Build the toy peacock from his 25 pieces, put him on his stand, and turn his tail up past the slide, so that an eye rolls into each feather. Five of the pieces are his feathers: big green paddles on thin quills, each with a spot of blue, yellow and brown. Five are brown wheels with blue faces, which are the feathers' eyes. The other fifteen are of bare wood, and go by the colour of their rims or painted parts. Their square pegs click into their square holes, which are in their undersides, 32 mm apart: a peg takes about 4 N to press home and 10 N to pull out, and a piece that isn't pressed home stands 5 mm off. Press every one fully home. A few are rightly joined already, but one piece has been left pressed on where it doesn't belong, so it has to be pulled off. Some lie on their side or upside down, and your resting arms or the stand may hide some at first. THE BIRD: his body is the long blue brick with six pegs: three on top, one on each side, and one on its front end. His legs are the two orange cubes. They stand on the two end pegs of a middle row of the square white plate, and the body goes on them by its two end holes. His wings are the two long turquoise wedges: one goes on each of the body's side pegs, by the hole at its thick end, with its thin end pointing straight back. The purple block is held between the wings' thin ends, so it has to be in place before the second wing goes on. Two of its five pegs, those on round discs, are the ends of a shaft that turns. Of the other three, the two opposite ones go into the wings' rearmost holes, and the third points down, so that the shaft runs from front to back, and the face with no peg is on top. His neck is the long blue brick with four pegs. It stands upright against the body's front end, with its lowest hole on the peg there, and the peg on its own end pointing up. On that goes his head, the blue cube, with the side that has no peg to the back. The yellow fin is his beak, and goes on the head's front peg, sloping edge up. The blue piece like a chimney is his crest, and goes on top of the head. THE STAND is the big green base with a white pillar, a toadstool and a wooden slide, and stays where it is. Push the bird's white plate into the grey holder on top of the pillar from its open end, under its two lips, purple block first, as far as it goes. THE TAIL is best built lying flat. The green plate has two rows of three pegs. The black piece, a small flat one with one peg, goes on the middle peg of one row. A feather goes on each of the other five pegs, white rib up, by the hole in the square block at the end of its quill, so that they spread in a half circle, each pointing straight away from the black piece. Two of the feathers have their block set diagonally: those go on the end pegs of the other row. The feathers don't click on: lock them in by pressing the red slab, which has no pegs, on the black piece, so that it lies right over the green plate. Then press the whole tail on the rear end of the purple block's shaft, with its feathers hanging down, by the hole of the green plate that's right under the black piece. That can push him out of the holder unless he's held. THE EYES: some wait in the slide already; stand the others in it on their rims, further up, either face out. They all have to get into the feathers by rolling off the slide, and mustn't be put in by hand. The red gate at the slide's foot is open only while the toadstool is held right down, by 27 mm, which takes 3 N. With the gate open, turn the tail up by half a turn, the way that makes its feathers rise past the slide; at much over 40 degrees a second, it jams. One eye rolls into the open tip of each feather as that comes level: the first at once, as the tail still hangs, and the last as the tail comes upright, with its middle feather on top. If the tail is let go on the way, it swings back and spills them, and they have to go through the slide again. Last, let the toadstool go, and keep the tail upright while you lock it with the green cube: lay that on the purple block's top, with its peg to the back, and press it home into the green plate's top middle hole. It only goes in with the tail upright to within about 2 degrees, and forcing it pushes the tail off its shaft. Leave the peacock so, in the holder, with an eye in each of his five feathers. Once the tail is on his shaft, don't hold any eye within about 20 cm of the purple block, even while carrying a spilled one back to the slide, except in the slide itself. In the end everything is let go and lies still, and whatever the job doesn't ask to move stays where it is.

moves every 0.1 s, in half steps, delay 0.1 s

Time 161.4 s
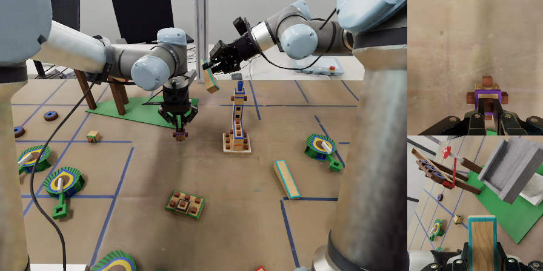C542 R499587431416554506552576538032 L477630404500600500400500498013

R498506510
R500506504
R500506502
R500504500
